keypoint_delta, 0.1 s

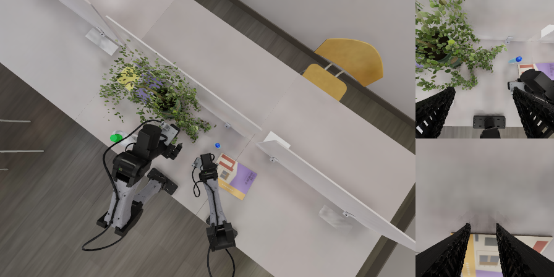R 4 938 -120, -2 100 -1, 51 1 86, 44. L -157 642 46, 28 89 37, 81 -1 -58, 94. Camera 957, 0 100 7, 100 0 0

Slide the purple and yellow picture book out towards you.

R503506505498501504499500503 L500500500
